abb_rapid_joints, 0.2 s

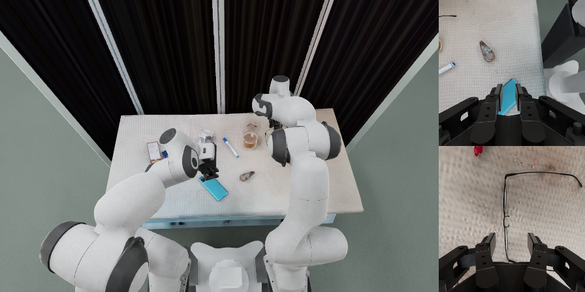R joints 1 42 -4 -93 0 125 27, 648 -280 56, -16 -3 -99, -95 -27 17, 45. L joints -23 -26 0 -161 -39 138 53, 325 38 224, -2 -45 -89, -100 4 0, 19. Camera -134 13 1240, 50 0 -87, -3 -100 -2
T_ROB_R: MoveAbsJ [1.0,41.9,-3.7,-92.9,0.5,125.3,27.1], vmax, fine, tool0;
T_ROB_R: g_MoveTo 45.3;
T_ROB_L: MoveAbsJ [-23.4,-26.1,0.1,-161.2,-39.1,138.0,52.9], vmax, fine, tool0;
T_ROB_L: g_MoveTo 18.8;

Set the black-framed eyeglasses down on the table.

T_ROB_R: MoveAbsJ [0.9,43.5,-3.7,-92.3,-0.1,127.9,26.0], vmax, fine, tool0;
T_ROB_R: g_MoveTo 44.2;
T_ROB_L: MoveAbsJ [-23.4,-26.1,0.1,-161.2,-39.1,138.1,52.9], vmax, fine, tool0;
T_ROB_L: g_MoveTo 18.7;
